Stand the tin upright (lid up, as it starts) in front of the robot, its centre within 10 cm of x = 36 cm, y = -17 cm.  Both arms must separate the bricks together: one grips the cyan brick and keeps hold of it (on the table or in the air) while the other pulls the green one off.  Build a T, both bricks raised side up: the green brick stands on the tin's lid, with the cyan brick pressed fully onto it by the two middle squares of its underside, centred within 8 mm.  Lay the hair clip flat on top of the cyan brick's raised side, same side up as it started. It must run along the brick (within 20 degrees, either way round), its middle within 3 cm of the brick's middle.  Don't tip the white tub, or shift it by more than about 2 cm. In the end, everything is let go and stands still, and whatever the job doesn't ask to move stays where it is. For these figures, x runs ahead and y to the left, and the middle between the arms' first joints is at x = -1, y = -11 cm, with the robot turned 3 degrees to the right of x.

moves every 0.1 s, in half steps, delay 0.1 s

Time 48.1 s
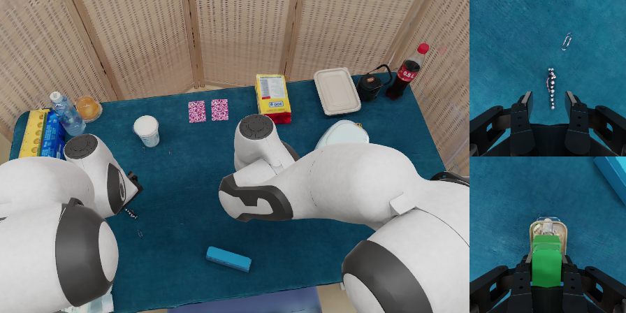C562 R512742350499600500414500449029e559603275 L422752343500600500436500423042e442604270

L487496494
L487494494
L489494495
L493496495
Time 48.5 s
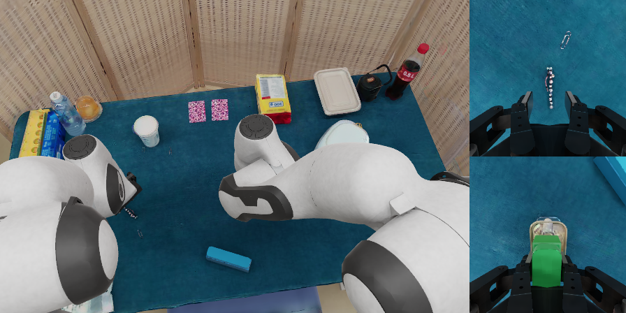C562 R512742350499600500414500449029e559603275 L420752343500600500437500422042e442604270

L499496496
L502496496
L504496497
L504494497
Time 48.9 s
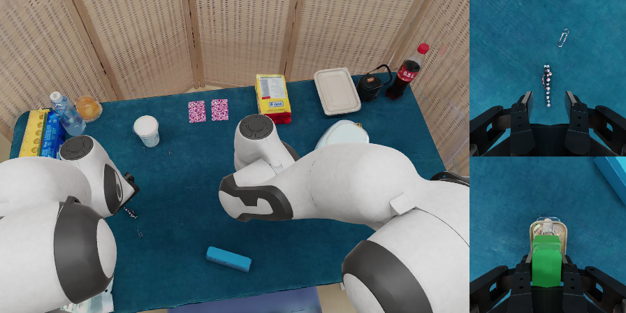C562 R512742350499600500414500449029e559603275 L419752343500600500437500422042e442604270

L504496497
L502496496
L503498494
L503500492
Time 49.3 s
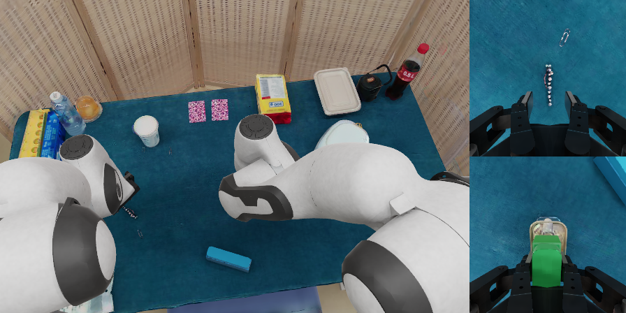C562 R512742350499600500414500449029e559603275 L420752343500600500437500422042e442604269

L503500492
L501500494
hold
hold
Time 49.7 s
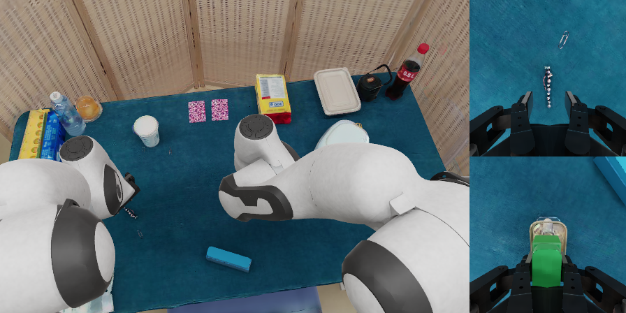C562 R512742350499600500414500449029e559603275 L420752342500600500437500422042e442604269

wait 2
R502504498 L498510502
R502508498 L498518502
R502514498 L498540502
R500518498 L496554503
R500520500 L493558507
R498522502 L491560509
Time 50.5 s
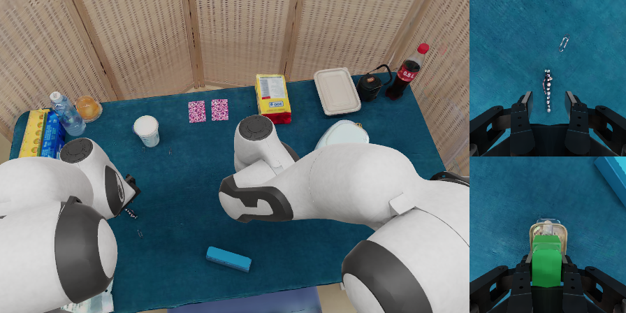C562 R512742349500600500415500448029e559603275 L421755341502600500438501422042e442605272

R498522504 L490556513
R497520506 L490548517
R497518508 L490542519
R497514508 L489538521
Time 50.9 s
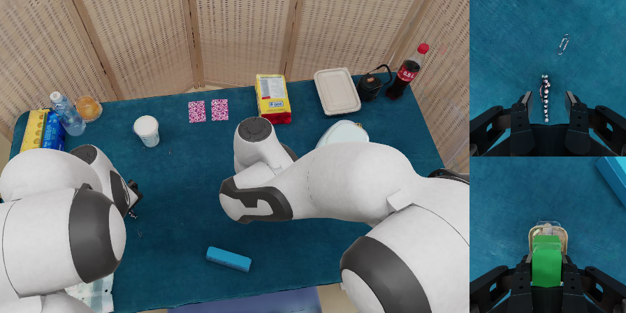C562 R512744349501600499415500448029e559603276 L421761340502600499438500422042e443607277

R497512508 L489536521
R497510508 L490532519
R497510508 L490532519
R499510506 L490532519
